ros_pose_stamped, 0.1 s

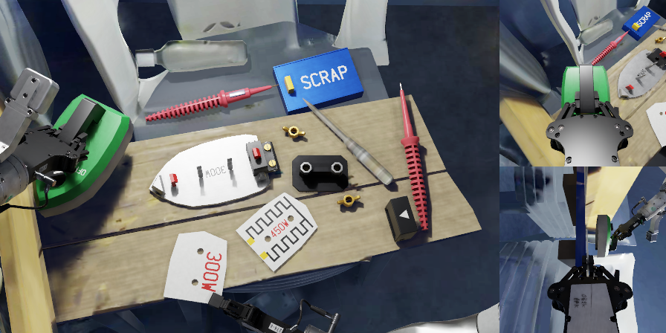R 282 81 65, 62 78 0, 0 0 100, 3. L 535 233 196, 54 -46 -71, -65 -76 0, 22. Camera 124 68 1119, 32 -7 -95, -22 -97 0
right_pose: {position: {x: 0.2822, y: 0.0808, z: 0.0646}, orientation: {x: 0.234, y: 0.667, z: 0.668, w: 0.231}}
right_gripper: {position: 0.0028}
left_pose: {position: {x: 0.5345, y: 0.2334, z: 0.1961}, orientation: {x: 0.868, y: -0.319, z: 0.358, w: 0.133}}
left_gripper: {position: 0.0219}

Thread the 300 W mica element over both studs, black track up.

right_pose: {position: {x: 0.2845, y: 0.0792, z: 0.0890}, orientation: {x: 0.250, y: 0.658, z: 0.676, w: 0.220}}
right_gripper: {position: 0.0000}
left_pose: {position: {x: 0.5346, y: 0.2333, z: 0.1962}, orientation: {x: 0.868, y: -0.319, z: 0.358, w: 0.133}}
left_gripper: {position: 0.0000}
